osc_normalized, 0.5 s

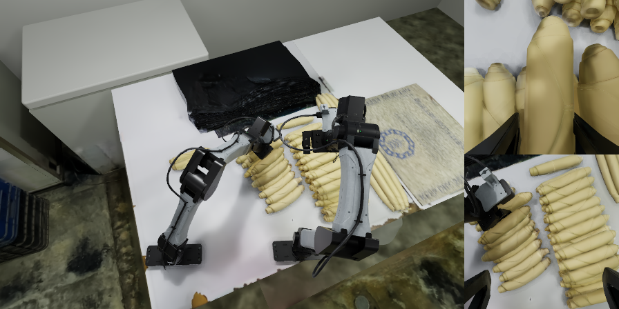R 280 -267 311, 47 2 -88, 4 -100 0, 98. L 419 -140 45, 31 -45 -84, -83 -56 -1, 43. Camera -129 26 985, 49 -2 -87, -4 -100 0

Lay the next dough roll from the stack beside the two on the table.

[0.000, 0.000, 0.000, 0.000, 0.000, 0.000, -1.00, 0.010, -0.030, 0.002, -0.007, 0.001, -0.009, 0.41]
